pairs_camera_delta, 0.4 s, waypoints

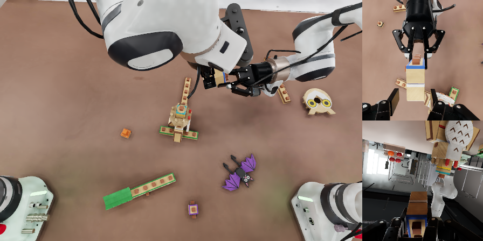R 131 -134 651, -97 18 -16, 20 97 -14, 32. L 76 -138 559, 24 9 97, 19 97 -14, 53. Camera 790, 3 -37 -93

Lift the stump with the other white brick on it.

R: position x=+0 y=+0 z=-1 rotation rx=-0.1 ry=+0.0 rz=-0.1 grip=-32 | L: position x=+9 y=+7 z=+49 rotation rx=+0.0 ry=+1.2 rz=-0.4 grip=+1
